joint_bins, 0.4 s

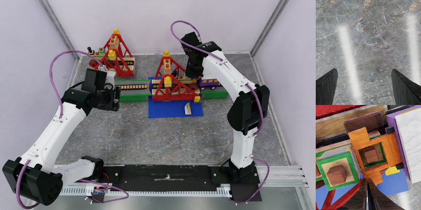R joints 25 117 113 -63 19 38, 427 -139 174, 48 -13 -87, -27 -96 -1, 0. L joints -16 67 63 -50 -3 -5, 269 234 181, 56 -11 -82, -18 -98 0, 54. Camera -110 4 850, 49 3 -87, 1 -100 -3

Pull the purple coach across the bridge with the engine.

128 130 127 126 128 129 0 128 128 128 128 128 128 163
